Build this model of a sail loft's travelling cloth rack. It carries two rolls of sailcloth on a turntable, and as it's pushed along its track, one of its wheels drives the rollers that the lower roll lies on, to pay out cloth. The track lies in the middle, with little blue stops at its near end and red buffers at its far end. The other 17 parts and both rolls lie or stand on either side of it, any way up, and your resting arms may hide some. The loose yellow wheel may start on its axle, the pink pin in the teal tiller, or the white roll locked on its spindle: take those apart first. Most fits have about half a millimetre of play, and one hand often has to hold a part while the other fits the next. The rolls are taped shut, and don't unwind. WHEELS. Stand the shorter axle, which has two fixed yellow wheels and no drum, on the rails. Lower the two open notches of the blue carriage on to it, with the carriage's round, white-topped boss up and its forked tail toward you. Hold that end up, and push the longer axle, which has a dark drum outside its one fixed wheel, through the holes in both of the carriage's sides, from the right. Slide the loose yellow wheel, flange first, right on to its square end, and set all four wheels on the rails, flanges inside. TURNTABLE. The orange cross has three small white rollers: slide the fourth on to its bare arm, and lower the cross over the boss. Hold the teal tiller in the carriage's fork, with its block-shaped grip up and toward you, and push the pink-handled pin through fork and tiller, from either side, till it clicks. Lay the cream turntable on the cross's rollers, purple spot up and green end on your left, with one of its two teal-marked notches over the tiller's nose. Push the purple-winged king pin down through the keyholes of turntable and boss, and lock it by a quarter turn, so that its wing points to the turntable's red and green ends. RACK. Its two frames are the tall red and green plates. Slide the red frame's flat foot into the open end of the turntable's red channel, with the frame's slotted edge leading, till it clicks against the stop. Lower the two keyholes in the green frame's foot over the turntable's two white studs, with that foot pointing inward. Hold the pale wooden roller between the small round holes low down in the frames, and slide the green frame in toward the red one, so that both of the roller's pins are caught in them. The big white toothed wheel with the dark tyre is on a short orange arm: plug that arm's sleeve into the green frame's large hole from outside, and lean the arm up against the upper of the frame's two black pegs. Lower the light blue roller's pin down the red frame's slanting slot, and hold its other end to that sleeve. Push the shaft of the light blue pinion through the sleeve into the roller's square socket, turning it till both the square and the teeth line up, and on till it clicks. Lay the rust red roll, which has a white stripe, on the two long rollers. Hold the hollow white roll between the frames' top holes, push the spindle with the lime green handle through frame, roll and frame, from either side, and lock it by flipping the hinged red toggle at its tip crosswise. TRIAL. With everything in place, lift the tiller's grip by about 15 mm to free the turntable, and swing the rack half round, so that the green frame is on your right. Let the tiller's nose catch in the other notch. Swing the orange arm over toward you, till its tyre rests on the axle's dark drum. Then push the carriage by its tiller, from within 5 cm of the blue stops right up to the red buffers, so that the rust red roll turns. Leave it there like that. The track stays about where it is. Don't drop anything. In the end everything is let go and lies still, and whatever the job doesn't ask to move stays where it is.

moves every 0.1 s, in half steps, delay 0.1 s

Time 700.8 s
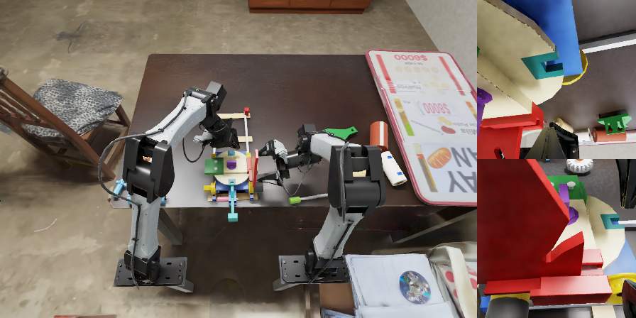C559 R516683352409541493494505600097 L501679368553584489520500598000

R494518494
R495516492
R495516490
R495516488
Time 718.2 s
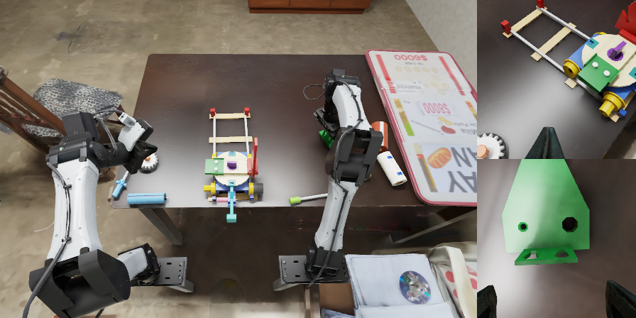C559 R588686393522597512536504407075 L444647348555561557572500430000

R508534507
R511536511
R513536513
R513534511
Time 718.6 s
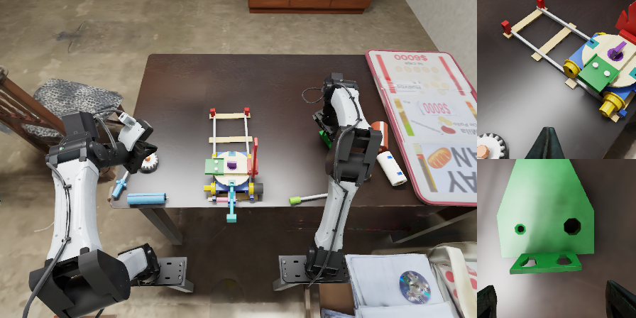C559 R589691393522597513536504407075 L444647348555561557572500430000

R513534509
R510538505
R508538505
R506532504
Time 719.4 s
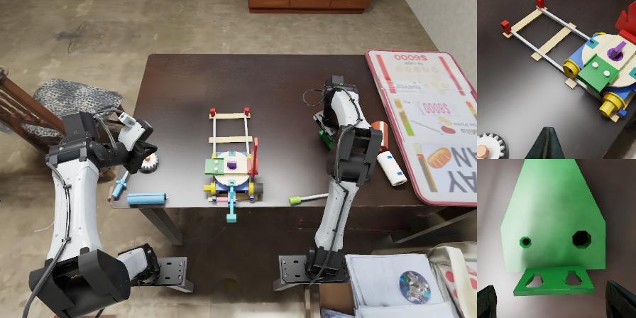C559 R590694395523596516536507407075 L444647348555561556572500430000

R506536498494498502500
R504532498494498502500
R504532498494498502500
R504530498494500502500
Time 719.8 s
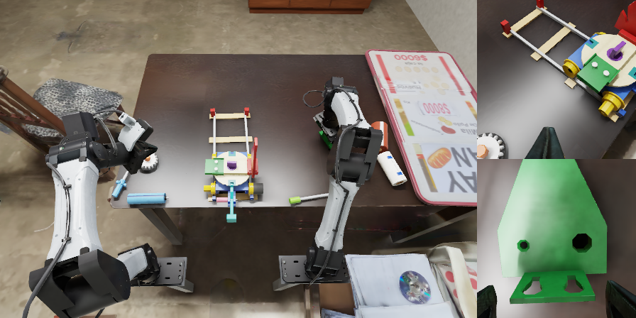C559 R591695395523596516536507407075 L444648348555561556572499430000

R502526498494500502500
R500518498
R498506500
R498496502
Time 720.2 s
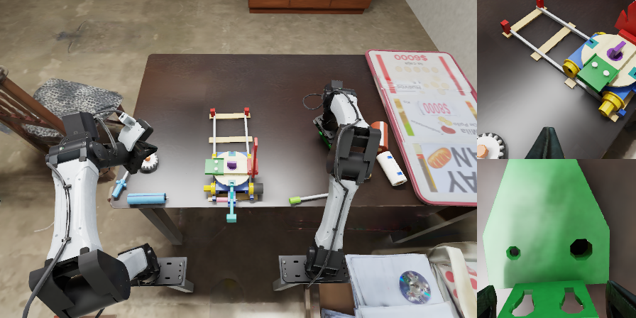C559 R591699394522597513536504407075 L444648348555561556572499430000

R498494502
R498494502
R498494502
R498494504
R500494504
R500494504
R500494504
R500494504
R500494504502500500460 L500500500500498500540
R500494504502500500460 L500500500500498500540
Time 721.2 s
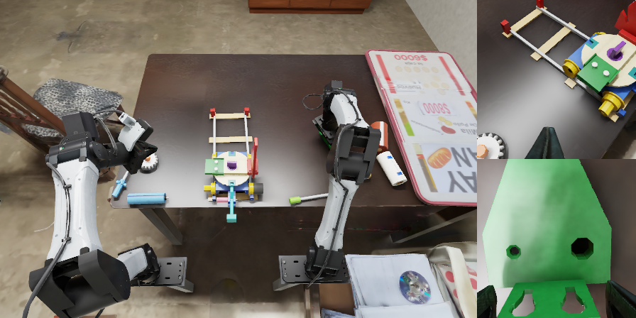C559 R591699394521597513536505407056 L444648348555561556572499430015

R500494504502500500460 L498500500502500500527
R500496502502500500460
R502496502502500500460
R502496502500500500460
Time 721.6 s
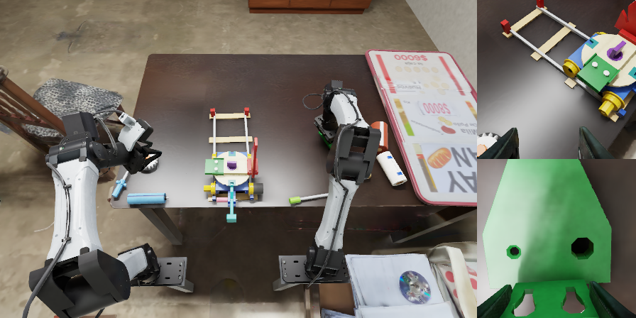C559 R591699395521597513536505407052 L444648348555562556572499430041

R502496500
hold
hold
R500504496
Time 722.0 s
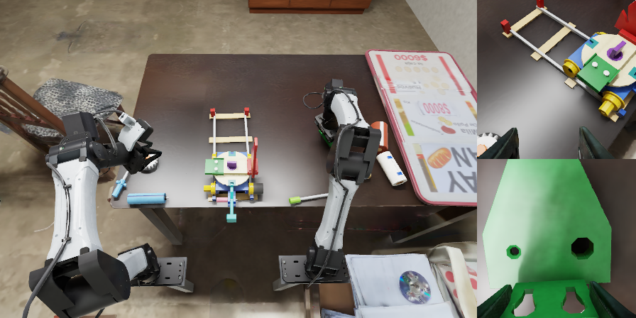C559 R591698395521597515536506407052 L443648348555562556572499431041

R500504496
R500502496
R500488494
R499476492
R496448494498498500490
R490428497500494500490
R468420508508480505490
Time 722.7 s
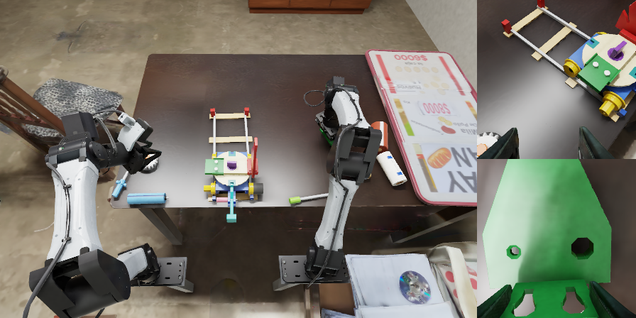C559 R591692396521596516536507407052 L443648348555562557572500431041

R447424517515466511490
R418424527525446516490
R395402543539430520490
R377384550553418519490
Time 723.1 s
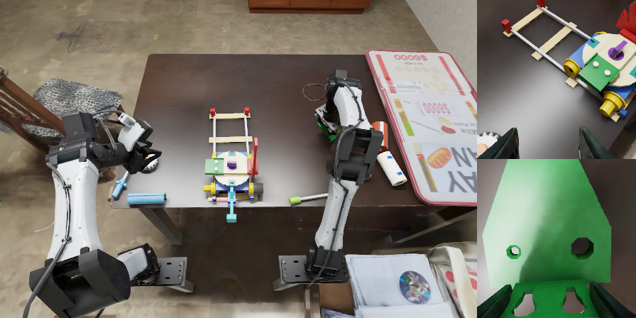C559 R584687398511597522552514416052 L443648348555561557572500431041

R372376560563414518490
R373378558569412514490
R375378554573412509490
R374374542576410505490
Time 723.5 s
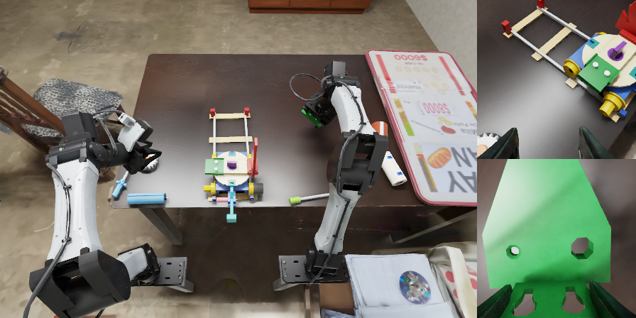C559 R568675404489589544577535447052 L443648348555561557572500430041

R372362536580410503490
R373350524586412500490
R375342514590412498490
R375340496594414496490
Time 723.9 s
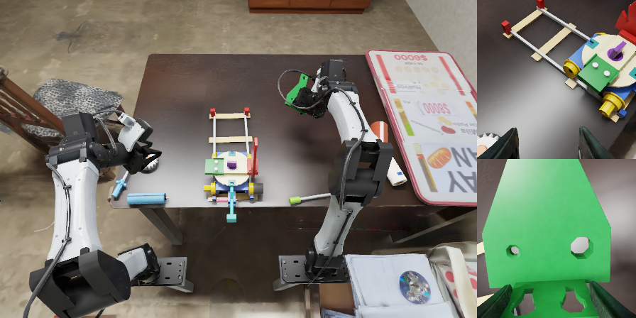C559 R552663405467574558589546492052 L443648348555561557572500430041

R377338486596414494490
R380340470598416492490
R383338459600418492490
R386346445604420489490
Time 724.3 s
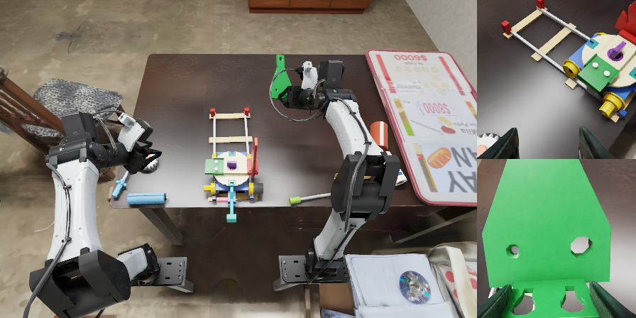C559 R538649402446555564584538539052 L443648348555561557572500430041

R387352433606422489490
R383372425607424487490
R379390424609428485490
R378408416611430485490 L504486506
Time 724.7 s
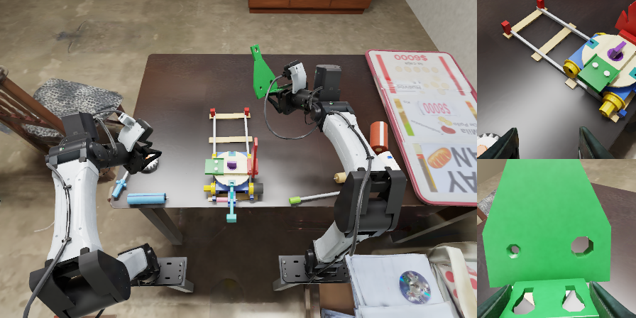C559 R523638393428536560567511574052 L443648348555561557572500430041

R380420410613434485490 L509470511500498502500
R393424401614440489490 L516428523502494506500
R405420396614444493490 L520390535505490508500
R430418408598456498490 L524366535503484508500
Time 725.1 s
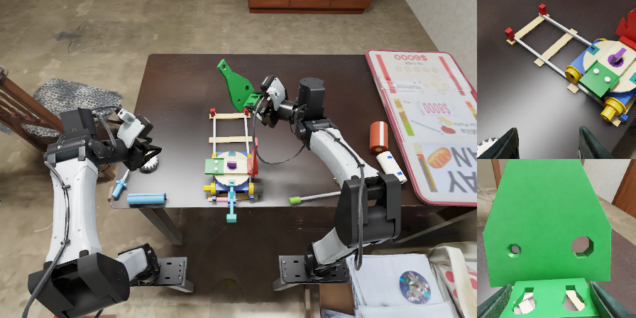C559 R506638382415522547542475587052 L446637351554558560571506430041

R449418423584466501490 L524374529496478504500
R470424442562478504490 L525384516492472499500
R481436455546484505490 L525386510494470496500
R487446461532488506490 L532394502491470491500
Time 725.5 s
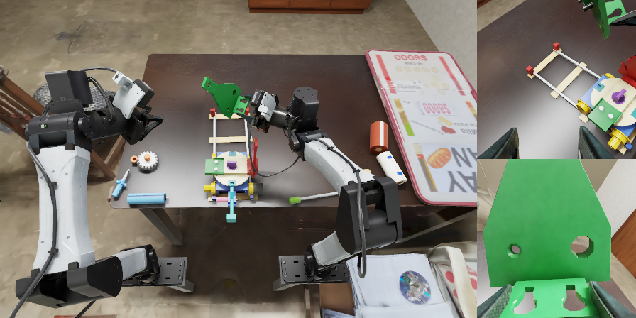C559 R501634377410512542532453582052 L452613354551553568574513434041

R490452465526490504490 L536400498489470487500
R490458465522490505490 L560434498472472476500
R490458465520490505490 L578464499458476469500
R490460469518490505490 L584502505448478467500
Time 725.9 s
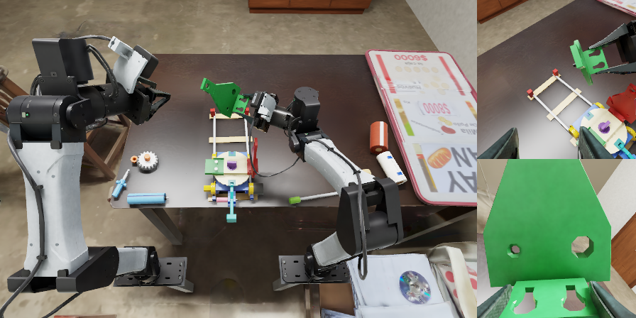C559 R501632375409510541530449580052 L464595353554549569578504437041

R495470480514494505490 L581526511444478470500
R497486492508498503490 L560540522457478481500
L546542531469480488500
R500504504 L526534534484480495500
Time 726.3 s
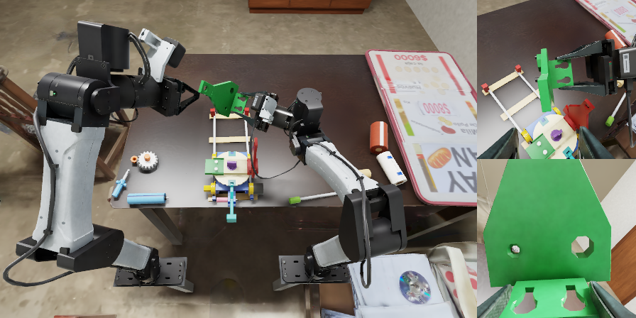C559 R500627372408505538529443577052 L477598353559556558578480440041

R500504506 L519530539492482499500
R500504504 L509516540498486502500
R500504504 L502502534502488502500
R500504504 L500496530504488502500
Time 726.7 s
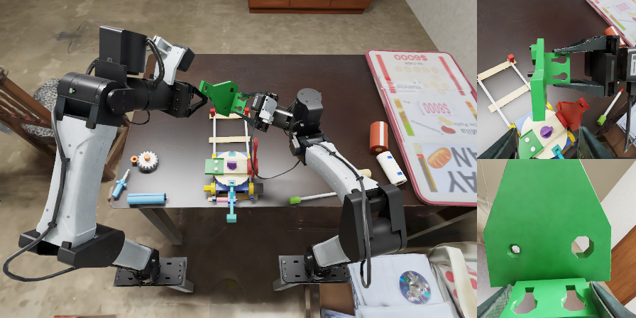C559 R500627372408505538529443577052 L479603355558559556579475444041

R500504504 L500496528506490502500
R500504504 L500494526506490502500
R500504504 L500494526506490502500
R500504504 L501498522504492502500
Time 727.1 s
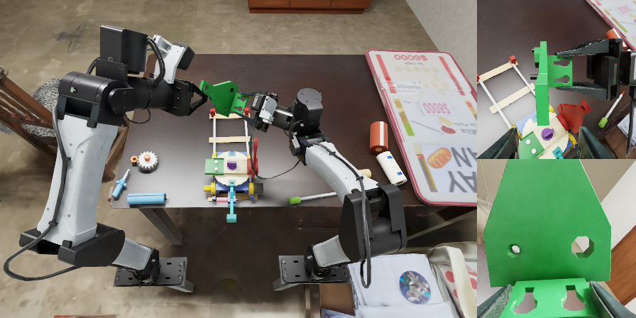C559 R500627372408505538529444577052 L479602356557558558580476446041

R500504504 L501498516502494502500
R500504504 L501498510
R500504504 L500494502
R500504504 L500492498
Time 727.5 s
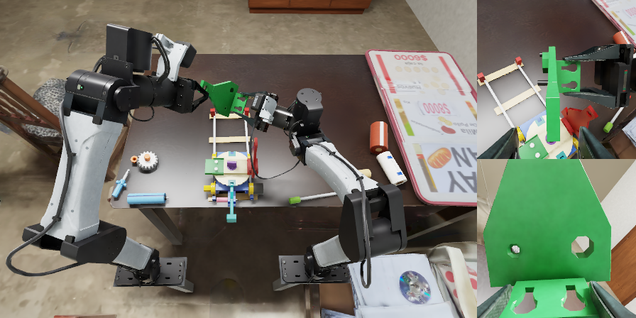C559 R500627372408505538529444577052 L479603359554559560582477448041

R500504504 L500492496
R500504502 L500496496
R500504502 L500496496
R500504502 L500496496
R500504502 L500498496
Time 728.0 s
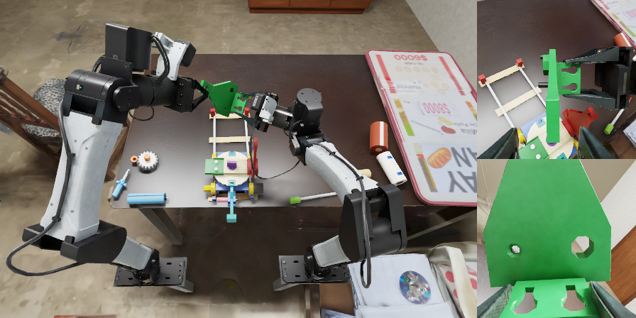C559 R500627372408505538529444577052 L479602359554558561582477448041

R500504502
R500504502
R500504502
R500504502
R500504502
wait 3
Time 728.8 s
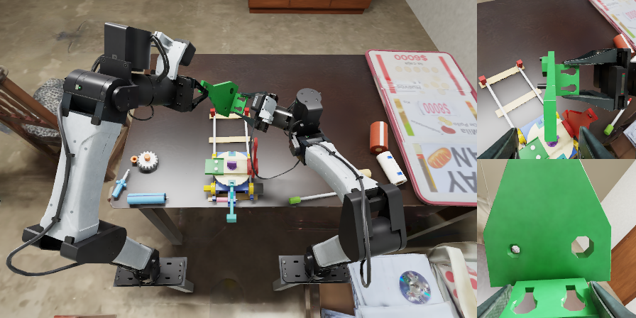C559 R500628372408505538529444578052 L479602359554558561582477448041

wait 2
L506508504
L515514511
L521522519
L528524524
L520516525
L516512527504494500500
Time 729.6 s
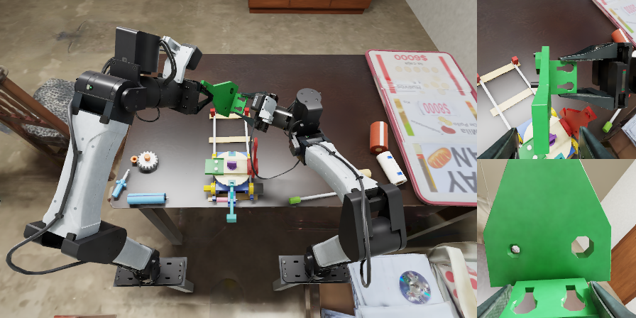C559 R500628372408505538529444578052 L483607359556559558581476446041

L514508529506494502500
L512510527504494502500
L510510527502494502500
L508512530502494500500
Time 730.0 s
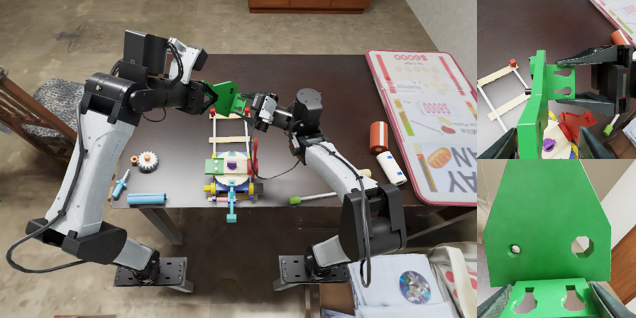C559 R500628372408505538529444578052 L485607361556558559581477446041

L510518531500494502500
L510520529
L512520531
L512522531
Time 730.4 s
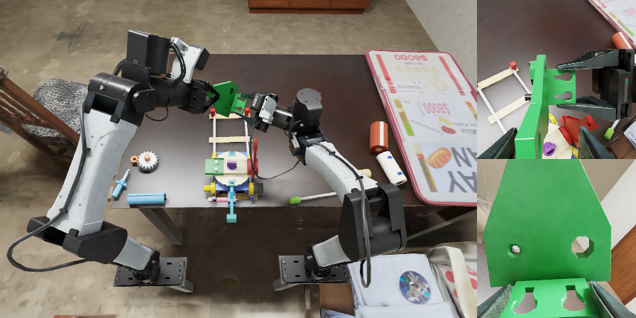C559 R500628372408505538529444578052 L486607362556558560581478446041

L510524531500494502500
L508522528498494502500
L506516524
L503510522
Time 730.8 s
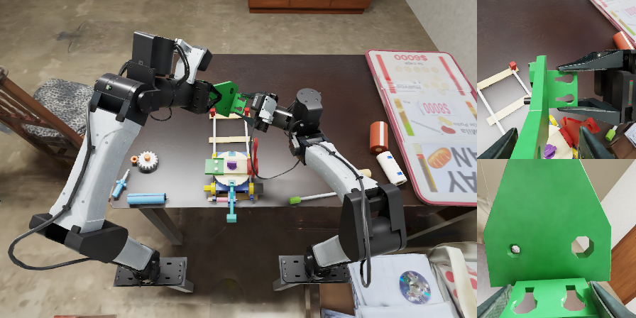C559 R500628372408505538529444578052 L487609363556558559581477446041

L503510522
L503510522
L503508518
L501504512
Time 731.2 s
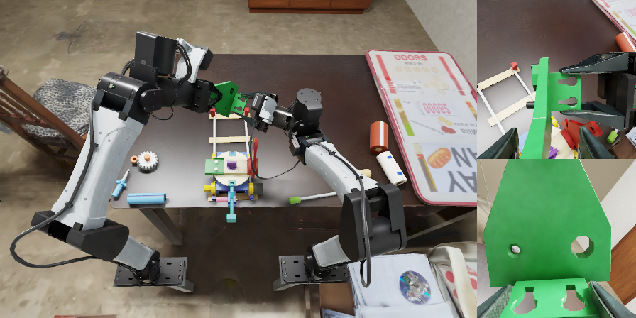C559 R500628372408505538529444578052 L487610365554559560582478447041

L500498504
L498496500
L500496498
L500496498
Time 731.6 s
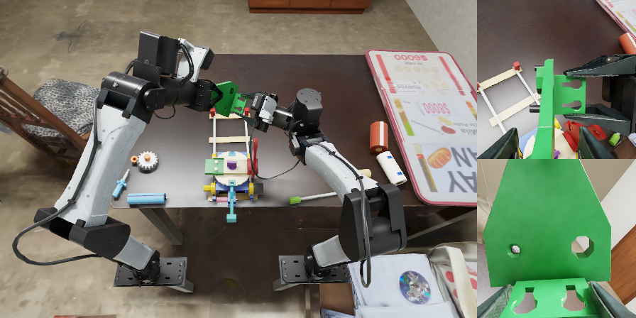C559 R500628372408505538529444578052 L487611366554559561583478448041

hold
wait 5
L500498498502500500460
L500498498502500500460
L500498498500500500481
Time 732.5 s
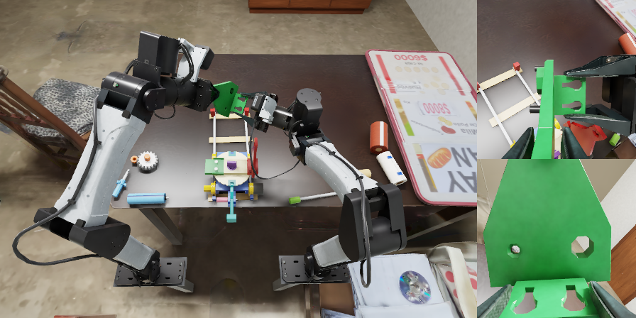C559 R500628372408505538529444578052 L487611366554559561583478448007

L500498498500500500494
L500498498500500500494
L500498498500500500494
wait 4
R500498500500500500525
R500498500500500500525
